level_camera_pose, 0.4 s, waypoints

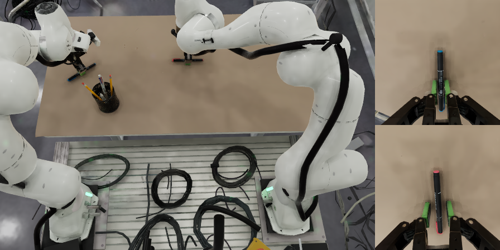R 16 1035 781, 1 100 0, 4 0 -100, 26. L -427 1035 715, 0 100 0, 64 0 -76, 10. Camera 1049, 1 91 42, 100 -1 0
R504759445501600500504500400026 L393759429500600500564500424010

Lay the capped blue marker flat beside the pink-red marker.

R505753445500600500503500400026 L397751429500600500563500422000
